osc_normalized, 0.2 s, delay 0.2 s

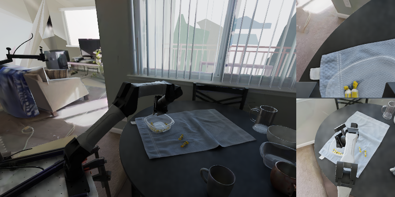R 508 161 104, 8 74 -67, 89 -36 -30, 26. Camera 7 -527 587, 50 77 -40, 84 -54 0

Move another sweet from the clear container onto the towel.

[0.000, 0.041, -0.071, -0.009, 0.034, -0.009, 0.31]
